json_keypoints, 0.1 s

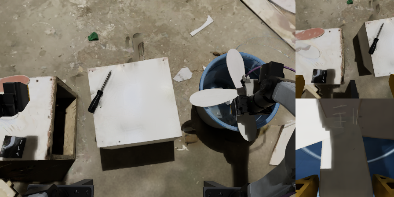R 303 -351 308, -7 3 -100, 5 -100 -3, 59. L 271 330 671, 46 1 -89, 1 -100 0, 93. Camera 143 1 1174, 22 1 -97, 1 -100 0
{"right": {"points": [310.5, -354.4, 427.7, 300.5, -311.8, 309.2, 304.8, -390.5, 306.8]}, "left": {"points": [216.0, 329.1, 778.1, 271.5, 273.8, 671.1, 270.0, 386.8, 671.5]}}

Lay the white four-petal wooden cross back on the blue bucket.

{"right": {"points": [317.2, -357.9, 413.8, 312.7, -323.1, 294.0, 319.7, -391.2, 293.6]}, "left": {"points": [215.8, 329.1, 778.1, 271.3, 273.7, 671.2, 269.9, 386.7, 671.6]}}
